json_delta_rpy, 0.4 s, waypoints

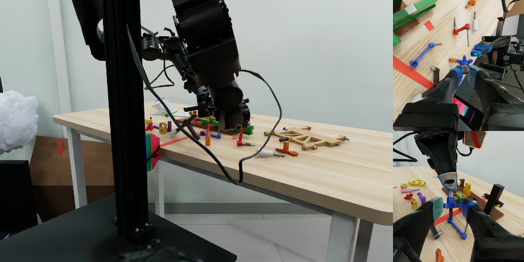R 220 -87 125, 62 78 4, 77 -62 12, 25. L 237 -59 132, -12 -73 -67, -52 -53 67, 8. Camera -400 -547 230, 75 61 -25, 63 -77 0

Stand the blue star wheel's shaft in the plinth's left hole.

{"right": {"position": {"x": -15.2, "y": -19.6, "z": 22.5}, "rotation": {"roll": 0.0, "pitch": 0.3, "yaw": -0.2}, "grip": 0.25}, "left": {"position": {"x": 1.5, "y": 0.1, "z": 1.9}, "rotation": {"roll": 0.0, "pitch": -0.2, "yaw": -0.4}, "grip": 0.00}}
